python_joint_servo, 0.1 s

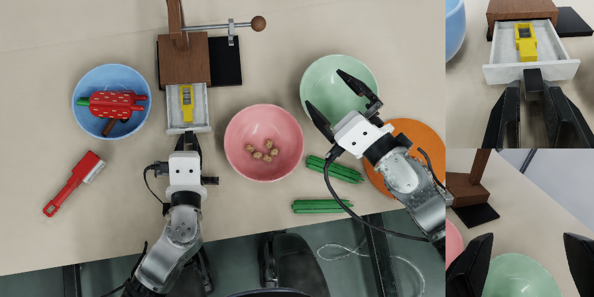R joints -15 -67 16 -19 35 3 4, 341 -154 138, 86 49 -18, 51 -72 48, 60. L joints -10 22 -30 -21 -26 25 35, 318 64 19, 94 -11 -32, -12 -99 0, 15. Camera 146 27 816, 19 -2 -98, -12 -99 0
right.servo_j([-0.259, -1.174, 0.281, -0.333, 0.618, 0.046, 0.072])
right.gripper.move(0.060)
left.servo_j([-0.178, 0.379, -0.531, -0.373, -0.456, 0.432, 0.603])
left.gripper.move(0.015)

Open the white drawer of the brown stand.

left.servo_j([-0.155, 0.389, -0.543, -0.408, -0.453, 0.437, 0.612])
left.gripper.move(0.028)
